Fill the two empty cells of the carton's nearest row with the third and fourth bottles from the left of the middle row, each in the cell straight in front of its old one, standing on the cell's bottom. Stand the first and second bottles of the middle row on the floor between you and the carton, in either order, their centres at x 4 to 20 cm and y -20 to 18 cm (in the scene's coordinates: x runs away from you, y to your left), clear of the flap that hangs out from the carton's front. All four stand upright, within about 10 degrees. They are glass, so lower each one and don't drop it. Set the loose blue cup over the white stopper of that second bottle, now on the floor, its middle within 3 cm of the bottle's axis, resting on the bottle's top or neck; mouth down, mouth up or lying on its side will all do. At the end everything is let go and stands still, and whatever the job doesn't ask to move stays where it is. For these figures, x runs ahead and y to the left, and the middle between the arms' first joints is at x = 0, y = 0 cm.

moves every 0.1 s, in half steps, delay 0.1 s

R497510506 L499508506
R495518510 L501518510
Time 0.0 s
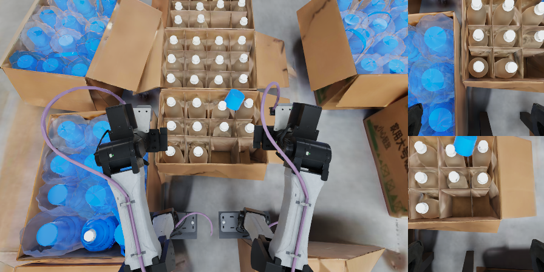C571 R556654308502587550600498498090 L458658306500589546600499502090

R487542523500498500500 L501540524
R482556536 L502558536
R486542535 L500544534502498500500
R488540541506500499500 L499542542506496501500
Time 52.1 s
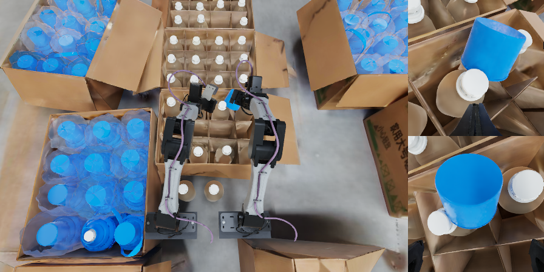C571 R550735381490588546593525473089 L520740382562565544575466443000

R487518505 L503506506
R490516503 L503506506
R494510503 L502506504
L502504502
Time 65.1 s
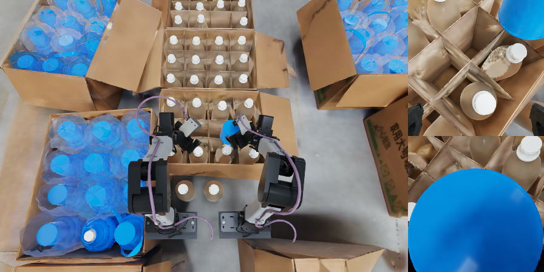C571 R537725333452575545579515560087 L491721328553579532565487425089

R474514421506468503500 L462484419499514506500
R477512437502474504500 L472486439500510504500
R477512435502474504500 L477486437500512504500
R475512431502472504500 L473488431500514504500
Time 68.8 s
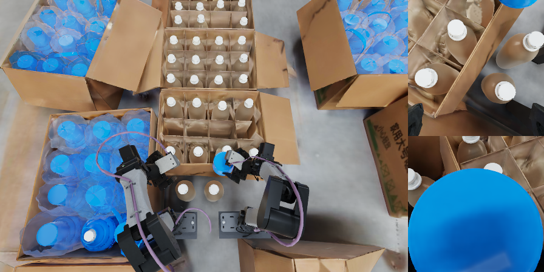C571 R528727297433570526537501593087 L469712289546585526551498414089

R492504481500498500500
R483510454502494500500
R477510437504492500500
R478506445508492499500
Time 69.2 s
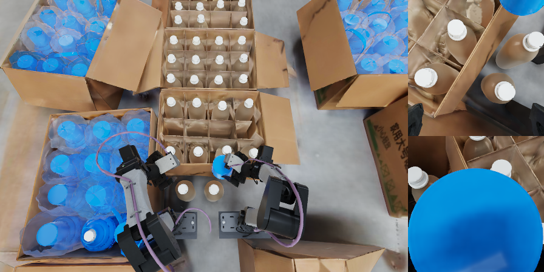C571 R527729292432570524537504593087 L469712289546585526551498414089

R478504447510490499500
R476506445512488499500
R469510432510486499500
R475508449508488499500
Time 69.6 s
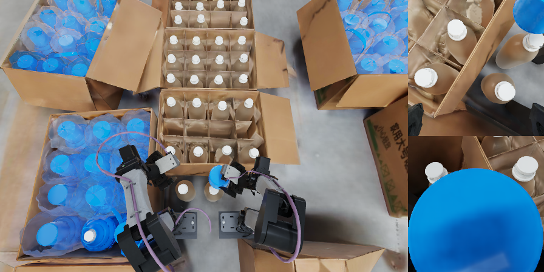C571 R523731281431569522534504594087 L469712289546585526551498414089

R482528464510490499500
R487548472510492499500
R490544479508494499500
R496546500512494497500
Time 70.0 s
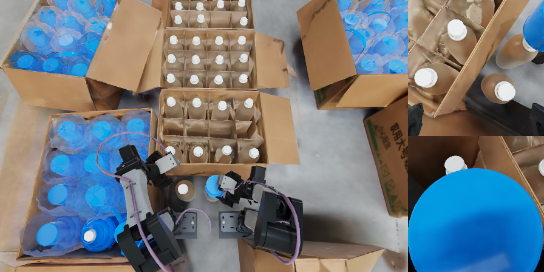C571 R520736271430569517530507595087 L469712289546585526551498414089

R503548528521496496500
R503562526519496496500
R503566525519496496500
R506540537527496495500
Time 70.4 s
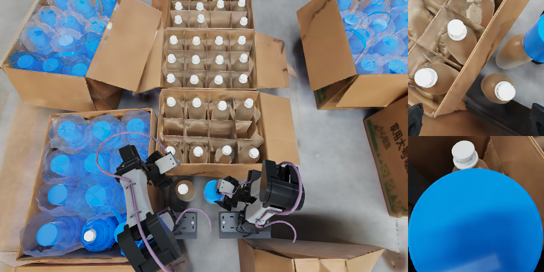C571 R519745268428569514529511595087 L469712289546585526551498414089

R508538539527496495500
R506534535525496495500
R504538523517498496500
R504526521515498496500
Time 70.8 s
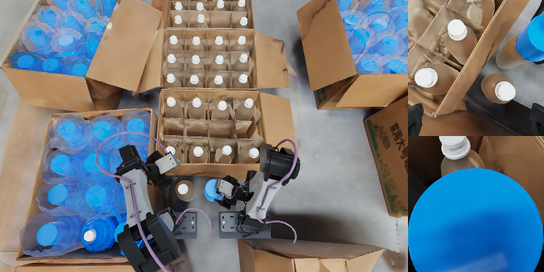C571 R519753270429568517529506596087 L469712289546585526551498414089

R505520525515498496500
R504518523513498495500
R503520512508498497500
R501518506506498499500
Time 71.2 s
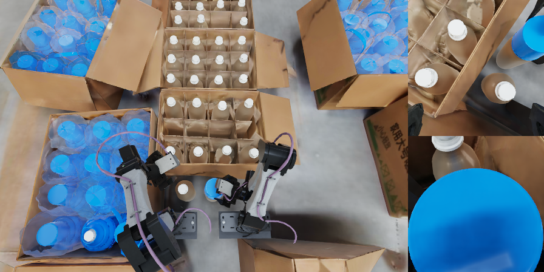C571 R519756272430568520529502596087 L469712289546585526551498414089

R501516508506498499500
R501516508506498497500
R501516506506498499500
R501512506
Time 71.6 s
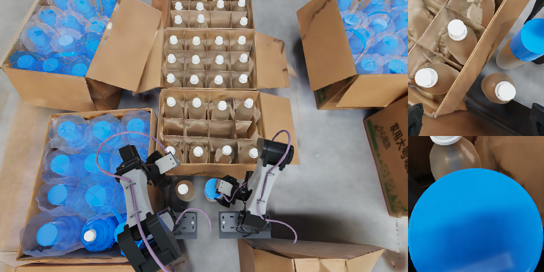C571 R519759272430568520528502596087 L469712289546585526551498414089

R501506506
R499502506
R500500504
hold
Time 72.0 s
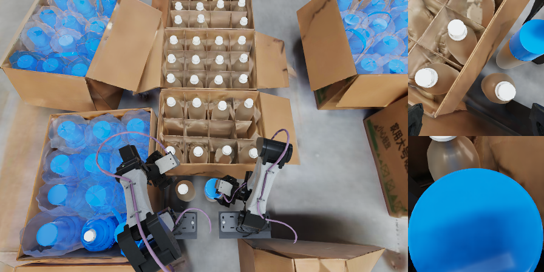C571 R520760273430568520528501596087 L469712289546585526551498414089

hold
hold
hold
hold
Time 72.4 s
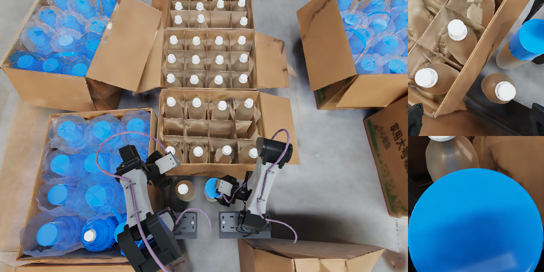C571 R520760273430568521528500596087 L469712289546585526551498414089

hold
R500500500500500498514
hold
hold
hold
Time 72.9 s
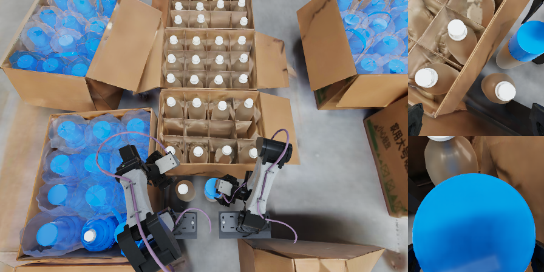C571 R520760273430568521528498596089 L469712289546585526551498414089

R500500496
R501500494
R507492493
R513484491
R527466493
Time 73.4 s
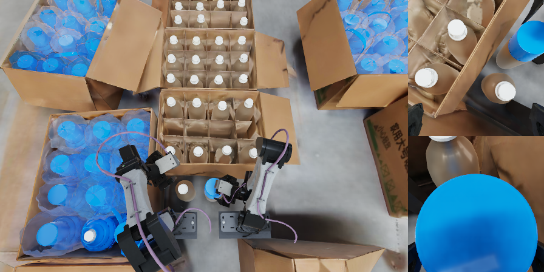C571 R520760273430568521528499596089 L469712289546585526551498414089

R539450492
R542426499496506500500
R538408500492508503500
R528406503487512505500
